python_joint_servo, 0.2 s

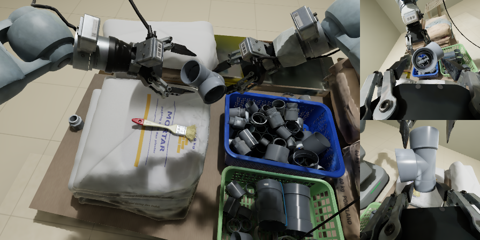R joints -95 -65 58 74 101 16 -78, 498 -40 619, -6 77 -64, 92 29 27, 56. L joints 75 52 -52 -101 -103 -12 48, 465 16 679, 27 -88 -40, -90 -8 -42, 86. Camera 110 -5 1036, 53 8 -84, 14 -99 0
right.servo_j([-1.656, -1.127, 1.016, 1.284, 1.770, 0.284, -1.356])
right.gripper.move(0.056)
left.servo_j([1.304, 0.909, -0.905, -1.758, -1.806, -0.211, 0.838])
left.gripper.move(0.086)

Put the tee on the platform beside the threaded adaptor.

right.gripper.move(0.014)
left.gripper.move(0.082)
